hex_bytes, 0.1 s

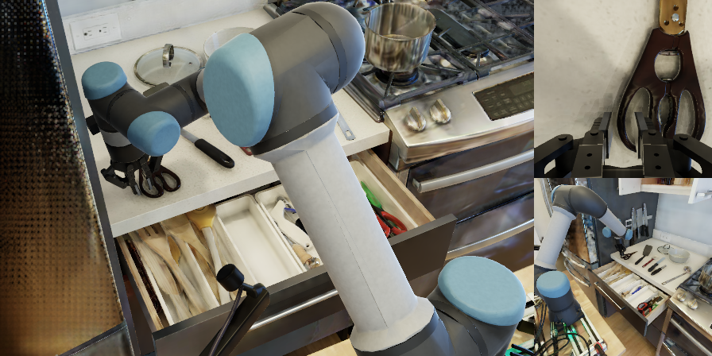R -258 955 990, 8 99 13, 83 -14 53, 19. Camera 982, 0 69 73, 100 0 0

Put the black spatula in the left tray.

80881576D800800800C01
